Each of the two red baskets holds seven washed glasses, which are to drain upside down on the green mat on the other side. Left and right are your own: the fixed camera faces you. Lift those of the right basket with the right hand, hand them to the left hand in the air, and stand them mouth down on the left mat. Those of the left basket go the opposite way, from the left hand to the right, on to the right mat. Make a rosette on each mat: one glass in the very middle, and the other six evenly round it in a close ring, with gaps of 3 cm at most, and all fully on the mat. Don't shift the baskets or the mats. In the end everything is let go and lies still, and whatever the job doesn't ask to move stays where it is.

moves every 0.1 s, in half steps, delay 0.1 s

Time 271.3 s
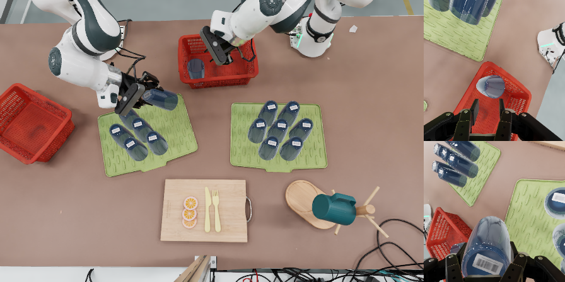C569 R446707374552584516431553450068e369595460 L495698412456586524452454575036e611594464

R453522537481486543490 L466542520472524464500
R452526535481486543490 L463540520472526464500
R455530531480484545490 L462538522473526465500
R456530530480484545490 L463536523474526464500
R460536528480484545490 L462538524474526464500
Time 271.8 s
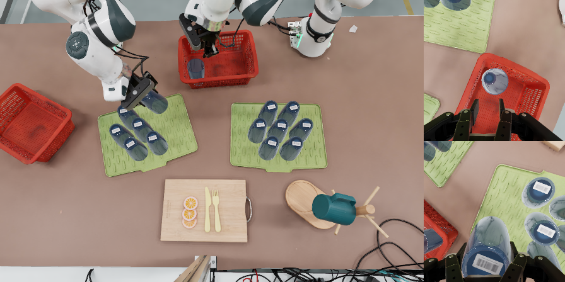C569 R437714376524597510427525437068e370594463 L489703421480597512459481589036e604596460

R463542527481486543490 L460538528476524465500
R466556522485490531490 L455544531483518473500
R473564520490494520490 L453546530489512482500
R479556515493496512490 L464540516494506488500
R483554510497498508490 L475542504496502492500
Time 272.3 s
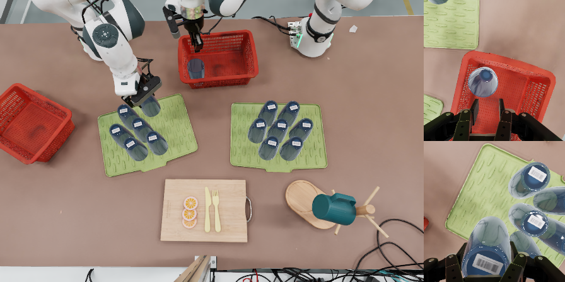C569 R430724379502600501430502429068e371595462 L481710433498600502470497595036e594600455

R488548506 L482538494495500494500
R490542507 L486536492495500496500
R488538506 L488534493495500496500
R486530505 L487528491
R488524503 L489528485
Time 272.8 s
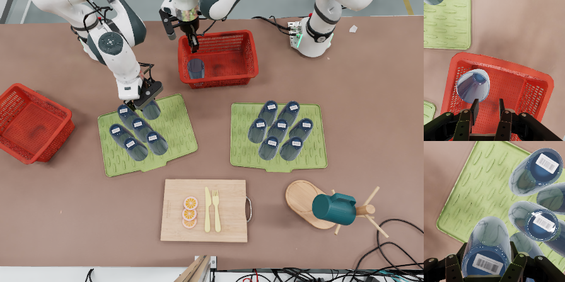C569 R430731380502600501431502428068e372596459 L479714435500600502470498595036e589602452

R488522503 L491528481
R488522503 L493530480
R486522505 L494532478
R486522505 L494530478494502501500
R488516506 L495526479494502501500
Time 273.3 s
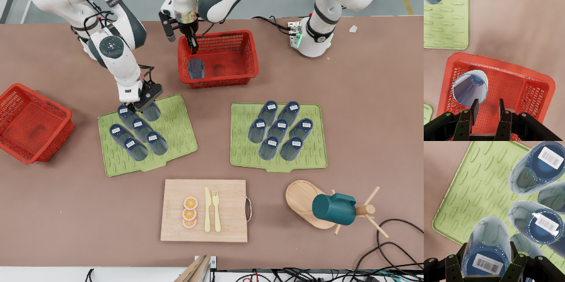C569 R429734379502600501431502428068e373596457 L478717436500600503470498595036e587603451

R491512506 L497520480494500501500
R492506504 L498516479494500501500
R492504504 L498514479493500500500
R492504504 L500514480493502500500
R492504504 L500514480493502500500
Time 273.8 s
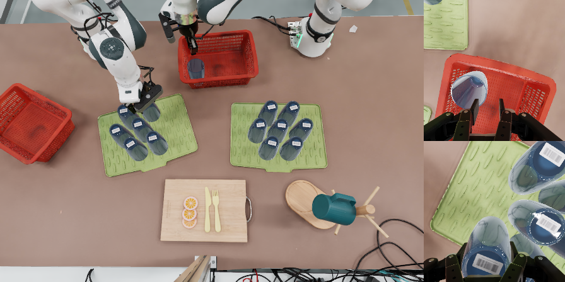C569 R428735379501600501431502428068e373597456 L478718436500600502470498595036e587604451

R494504505 L499514484
R495504506 L499510487
R499502504 L502506491
R502498504 L501502496
R503498502
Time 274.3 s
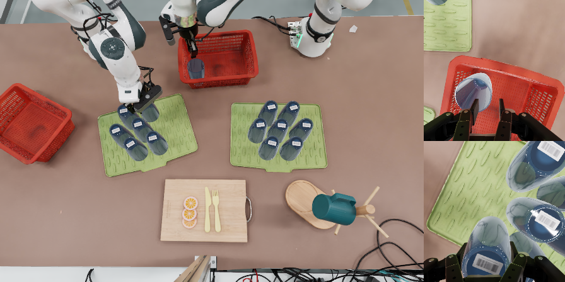C569 R427736380500600501430500429068e373597456 L478720433500600500470500595036e586604450

hold
hold
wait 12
R499506502 L503512500
R498516503 L504524501
R498524503 L504540501
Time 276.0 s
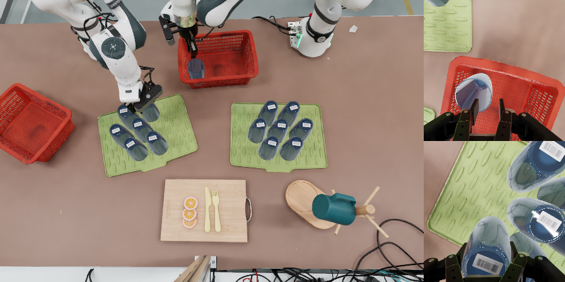C569 R428736380500600500430500429068e373597456 L477720433500600499470501596036e586605450

R496532505 L503556502
R498536503 L502566504
R499538502 L499572504
R500536500 L498572506
R503534500 L496568505
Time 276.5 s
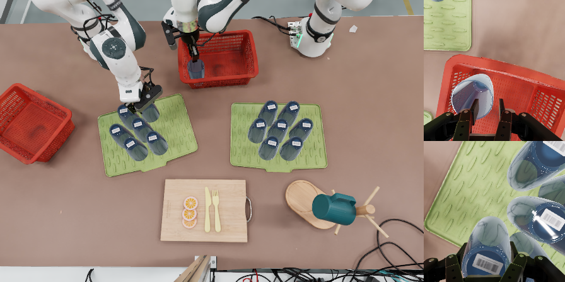C569 R427739381500600499430499428068e373597455 L478728433500600498470502595036e584606448

R503528500 L496558505
R503524500 L496550505
R503520500 L499534504
R503518500 L499524504
R501516498 L499516504
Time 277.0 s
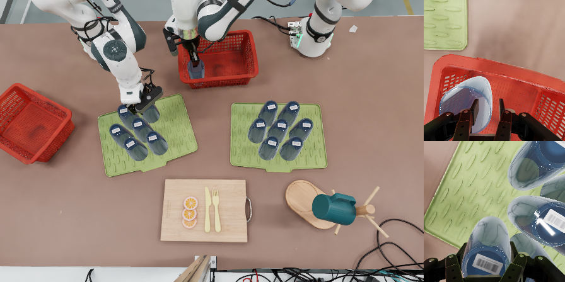C569 R427741381500600500430500428068e374597454 L478735433500600499470501596036e581609446

R502512497 L499514504
R502504497501502498514 L499514504
R502498497501502498513 L500514503
R504486495501500498513 L500514503503500500464
R505476496501500498510 L500512503503500500464
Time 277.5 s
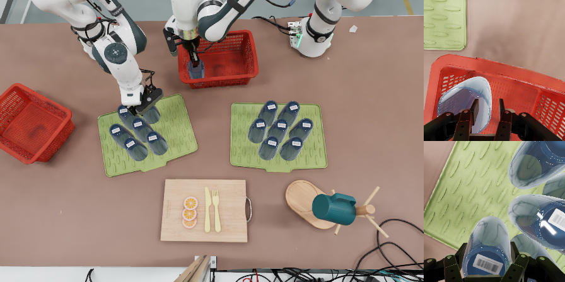C569 R427743381500600500430500429081e375598452 L478736433500600499470501596035e580609446

R503464500 L499508502502500501465
R499452504 L498502499502500501483
R496434509 L502502501501498498493
R495418514 L502502501501498498493
R495402516 L502486501501498498493
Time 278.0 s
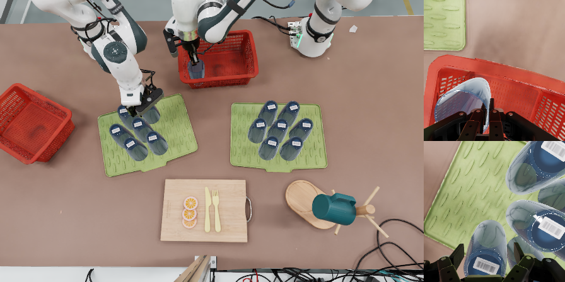C569 R428739378500600499429500429081e374598453 L478737433500600499470501596007e580609446

R499392519 L502472501
R506394519 L502444501
R515398521 L502418501
R522416521507498490509 L503390502
R526432522509500484509 L508372503
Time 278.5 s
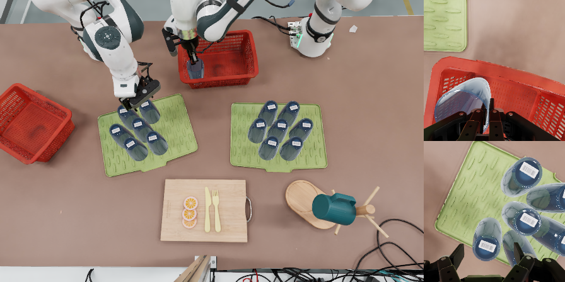C569 R429723377500600499428499430081e371595462 L477733433500600499470501595007e581609446

R522448521510502483509 L512376504
R517458520511502481500 L514376505
R514460518513504479500 L515380506503506500493
R513462517512504477500 L514384505504506498493
R515460513513504475500 L514382501506506499493
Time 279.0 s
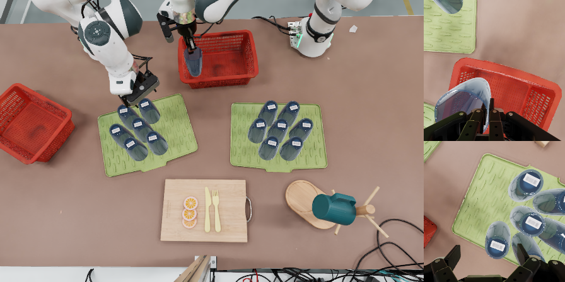C569 R433716377510599503426509434090e370594465 L476715433500600498468502595007e587604451

R517458515513504472500 L518380496506506499493
R517460515512504477500 L516392495506506499493
R521458515513504472500 L524402481506502505493
R528458516512506469500 L531410471513498509493
R532456514513508465500 L537428463519490519493
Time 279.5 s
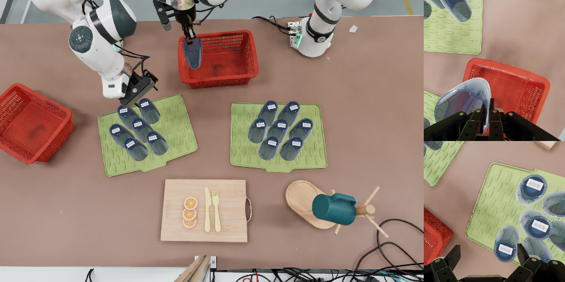C569 R437713376524597508424524440090e369594465 L477699430499600499467500594007e593600454

R533456512514508463500 L542442456523486527493
R536456512514508463500 L545456456525482533493
R537458510514508463500 L544468458524478538493
R541460508513508462500 L544472460523478539493
R542462506514508461500 L543472462522476538493
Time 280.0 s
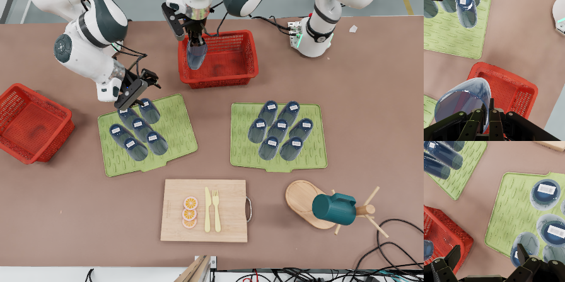C569 R442708376543589513425543449090e368594464 L481692420480597515456478587007e601597457

R544464505514508461500 L542470464522476538493
R544466500514508461500 L539468464522476538493
R544470498514508461500 L536468464520476540493
R545472496512508459500 L534468463520476540493
R546474494511508461500 L533468462520476540493
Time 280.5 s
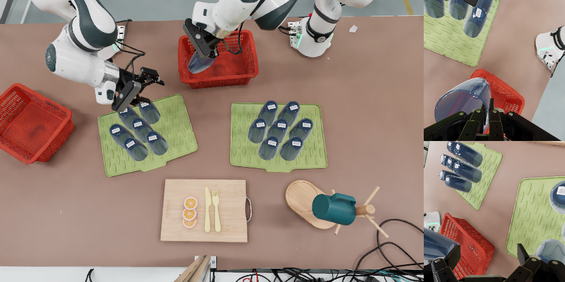C569 R449704376562577515433562460090e368594463 L486691411455586525449452572007e608595460

R546474492511508461500 L533466462520476540493
R547472490511510461500 L531464461521474543493
R545470489512510459500 L530462462521474543493
R545470486511510458500 L530462462521474543493
R543468485511510458500 L529458464521476543493
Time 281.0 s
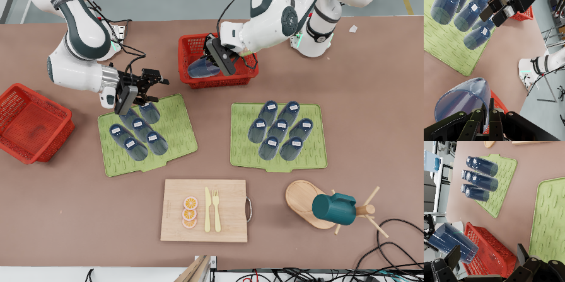C569 R456701376578561515444578472090e368595460 L491690402432568527451430552007e611594461

R543468485510510460500 L528454466521476543493
R543468482510512460500 L526452465522476544493
R543466482508512459500 L526450465521476545493
R543466482508512459500 L524450463521476545493
R540468482508514459500 L523452462521476545493
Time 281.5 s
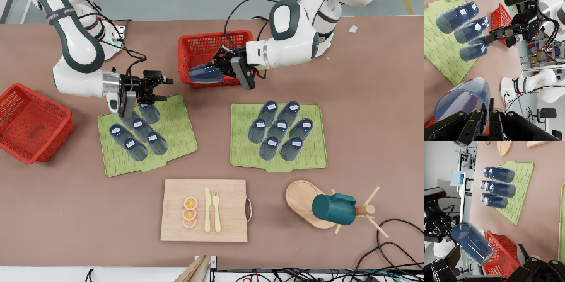C569 R463697374590542513460590484090e370596455 L496688393414546522461413529007e613594459

R539468481508514459500 L521452458520476547493
R539468481508514459500 L520456455520474547493
R537468483507514460500 L518458451518474546493
R537468483507516460500 L520460443520474544493
R537466483507516460500 L522460437518474543493
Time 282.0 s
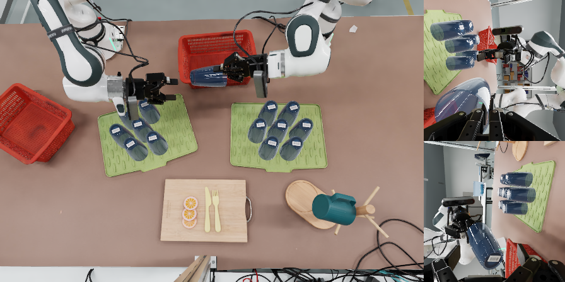C569 R471694372597521508479598495090e371598450 L501685385403522511479402508007e614594456

R528472488502512470500 L515462449510482534493
R524476491501510476500 L515464452502488524493
R523474489500510480500 L513462455497492518493
R523470489497510480500 L513458455494494515493
R522472491496508482500 L510456455492496514493
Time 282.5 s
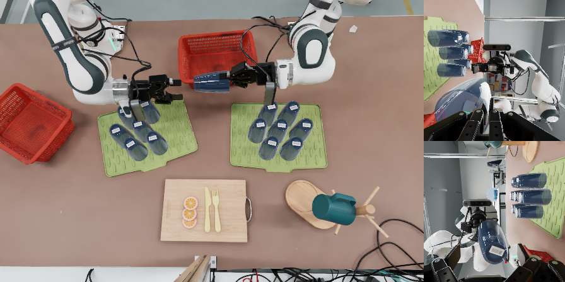C569 R475692371600508503492600502090e373600446 L505685378401510503490401497007e614595452

R517476490496508485500 L504460461493498512493
R515478489495506486500 L502464467493498512493
R515478489494506488500 L501466471495500511493
R517478487494506488500 L501466471493502510493
R519478487494506488500 L503466472493502510493
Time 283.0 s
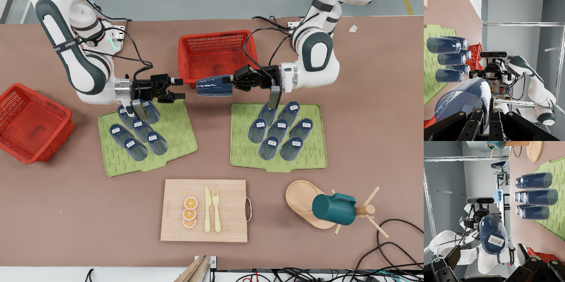C569 R477690371600505501495600503090e374600445 L507683373400508501492400497007e614596451

R519478487493506490500 L503466472494502508493
R517480487494506491500 L500468480494502508493
R514482488494504491500 L498470486494504508493
R511484488494504491500 L497470490496504509493
R511484488494504491500 L496470492496504509493
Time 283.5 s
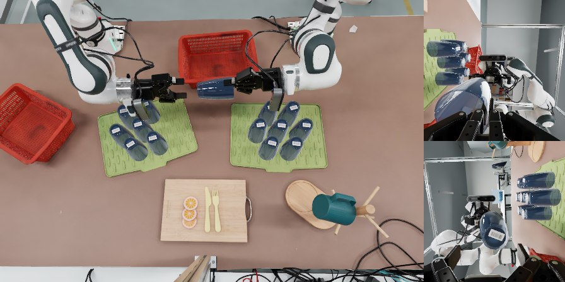C569 R478689371600504501496600503090e374601445 L508682370400507500493400498007e614596449

R511484488494504491500 L497470490494504508493
R510486490495504494500 L497470490494504508493
R505492494496504495500 L499474492495502506493
R501494496 L499484494
R497498498 L498494499
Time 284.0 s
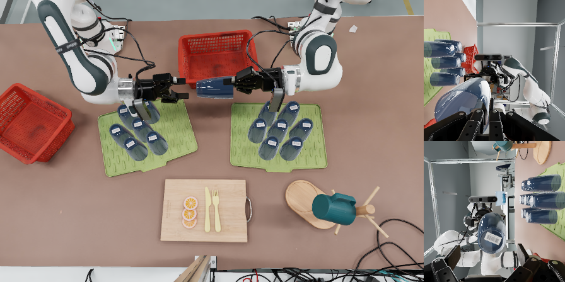C569 R480687369600500499500600501090e374601444 L508679369400504501496400499007e614596449

R496498499
hold
hold
hold
hold
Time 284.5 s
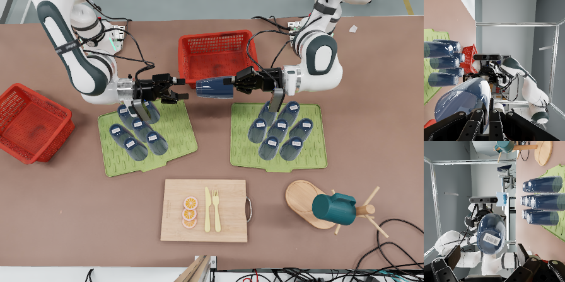C569 R480687369600499499501600501090e374601444 L508679369400503501497400499007e614596449

hold
R512500504
R525502503
R545502503
R562506501500500500500
R572508496
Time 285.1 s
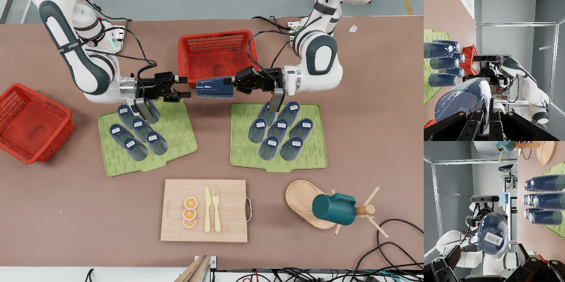C569 R483686370600498498502600501090e375601444 L508679369400503501497400500007e614596449

R576510494
R572512490
R563510489
R550510489
R540510490
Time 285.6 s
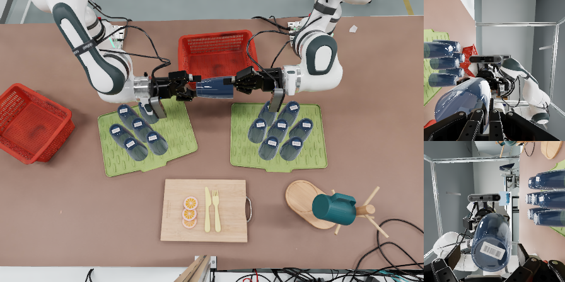C569 R494686371600497499503600501090e378603442 L508679369400503501497400500007e614596449

R527508490
R519508491
R513508492
R510508493
R512508494498500503460
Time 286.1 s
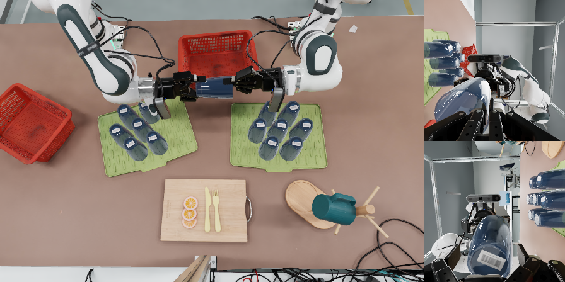C569 R497686370600497499503600501090e380604440 L508679369400503501497400500007e614596449

R511506495498500503460
R508506496499500502460
R502504497499500502460
R501498498500500500460
R501498498500500500460
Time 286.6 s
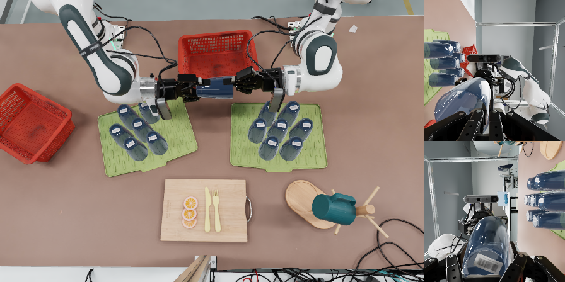C569 R498688369600499499501600501067e380605440 L508679369400503501497400500007e614596449

R501498498500500500460
hold
hold
hold
hold
L500500503500500500529
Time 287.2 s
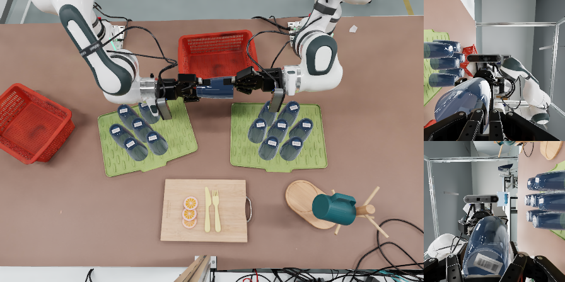C569 R498688369600499499501600500067e381605440 L508679369400503501497400500007e614596449

L502500501500500500529
R486498499 L516500502500500500529
R470500500 L533498499500500500516
R443502503 L561498498
R421502506 L586498498
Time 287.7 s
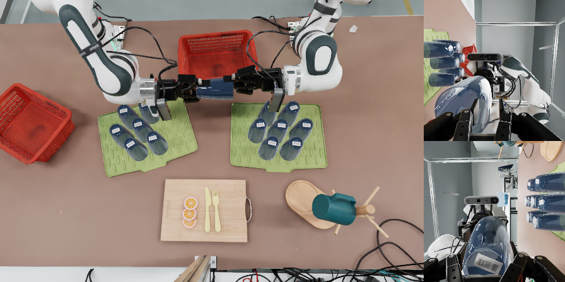C569 R498688368600499498501600500067e380605440 L508679369400503501497400500036e614596449

R401506514 L606496501
R387510522499494502490 L614494507
R394510526494488515490 L616490511
R403508531487484528490 L614490514
R421500534483480537490 L610490516
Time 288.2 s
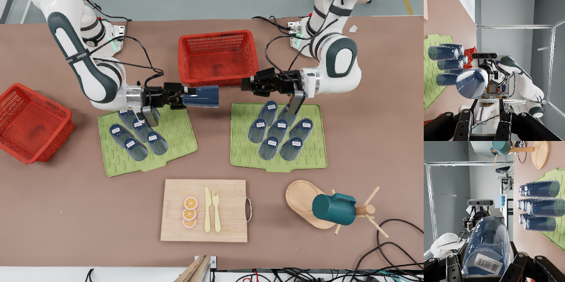C569 R484693364600502499498600499067e377604439 L524680367400503501497400500036e618595450

R431498534482480544490 L607490516
R438498531485478548490 L593492516501502498540
R439502525485480548490 L580492516502502497540
R441506519485480548490 L554492517502502497540
R441514516485480548490 L534492518502502497539
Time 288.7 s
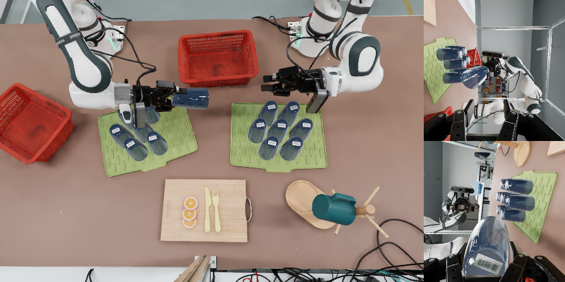C569 R475696366595529509472595485067e374601445 L539679366400503500497400501058e622595452

R442518515485480548490 L521492518504502498525
R442520515485482548490 L519494519504502498512
R443520513483482550490 L518494516
R443520513483482550490 L518494516
R443518513483482550490 L518492513
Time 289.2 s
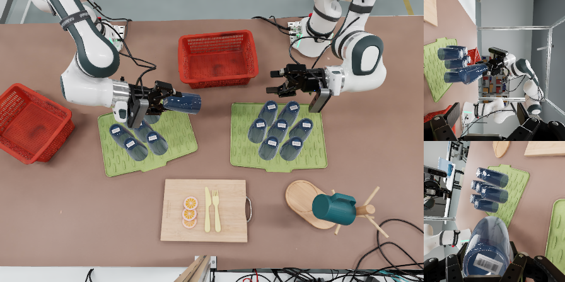C569 R467702365580558515449580469067e374599448 L541679367400503501497400501090e623595453

R443518513483482550490 L514494508
R443522513482482549490 L509496504
R442524512483482547490
R445526511483484547490
R443526510483484550490 L497502498
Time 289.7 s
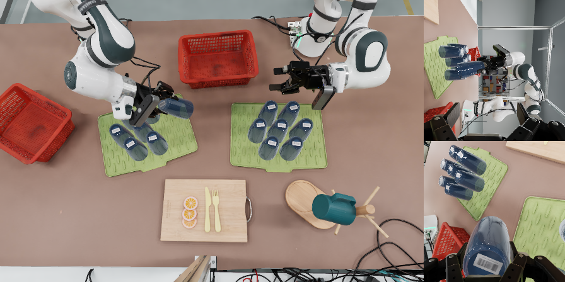C569 R460708364557581515433557452067e375599449 L543678369400504501496400500090e624594456

R444528509483484550490 L497502498
R447530508482484549490 L497502498
R449534505482484549490 L497502498
R450538503482484549490 L497502498
R452544502483484550490 L497502498
